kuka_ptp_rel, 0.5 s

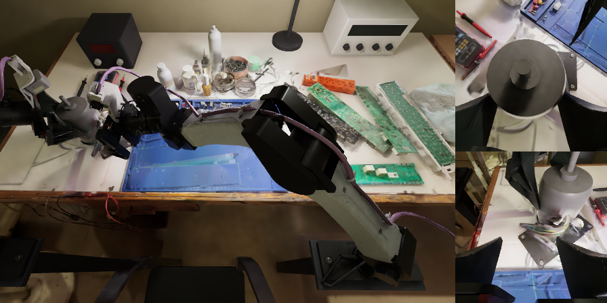R joints 59 145 107 25 -30 -6, 280 191 79, 1 98 -19, 100 -1 -1, 87. L joints -7 83 38 3 36 28, 331 303 72, 53 -65 -54, -78 -63 1, 87. Camera -19 -122 524, 49 1 -87, 1 -100 0

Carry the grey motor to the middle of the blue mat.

R: GRIP(87.0)
L: PTP_REL {A1 1.96, A2 1.84, A3 3.96, A4 -11.57, A5 9.21, A6 13.15}
L: GRIP(46.4)
